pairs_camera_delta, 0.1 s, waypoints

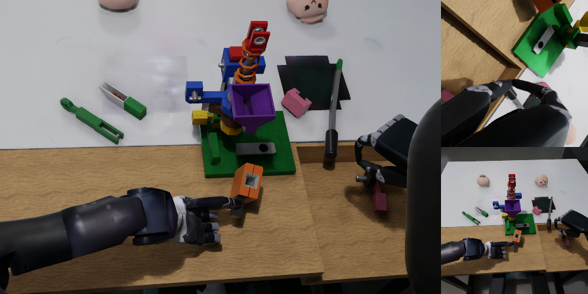R 225 22 850, -52 17 84, -58 -79 -20, 0, tips -3 102 165, -3 123 178, -16 93 120, -33 96 122, -55 97 120. L 24 97 875, 95 -16 26, -22 21 95, 27, tips 0 110 158, 0 161 168, 8 104 106, 27 105 107, 46 109 110. Camera 849, 13 -54 -83

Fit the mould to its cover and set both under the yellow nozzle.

R: position x=+0 y=+0 z=+0 rotation rx=+0.6 ry=-0.3 rz=+0.2 index index_x=+0 index_y=+0 index_z=+0 | L: position x=-3 y=-18 z=+2 rotation rx=-5.3 ry=-1.5 rz=-6.6 grip=-27 thumb thumb_x=+0 thumb_y=+0 thumb_z=+0 index index_x=+0 index_y=+0 index_z=+0
